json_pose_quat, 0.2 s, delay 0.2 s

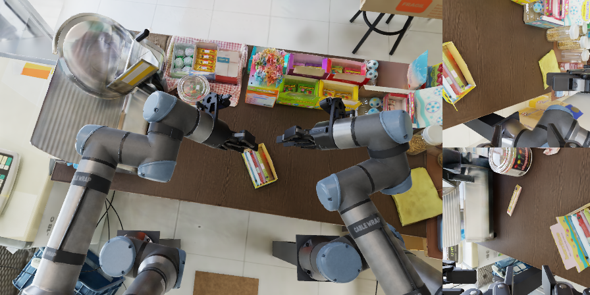R 339 -158 341, 9 70 -71, -8 -70 -71, 33. L 310 -52 361, -9 -70 -71, -8 -70 71, 51. Camera 66 6 1203, 28 2 -96, 3 -100 -1
{"right": {"position": [0.339, -0.158, 0.341], "rotation": [0.381, -0.923, 0.055, -0.026], "gripper": 0.033}, "left": {"position": [0.310, -0.052, 0.361], "rotation": [0.383, 0.922, -0.056, -0.025], "gripper": 0.051}}

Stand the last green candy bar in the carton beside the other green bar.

{"right": {"position": [0.339, -0.158, 0.342], "rotation": [0.382, -0.922, 0.057, -0.028], "gripper": 0.032}, "left": {"position": [0.317, -0.046, 0.351], "rotation": [0.372, 0.926, -0.061, -0.018]}}
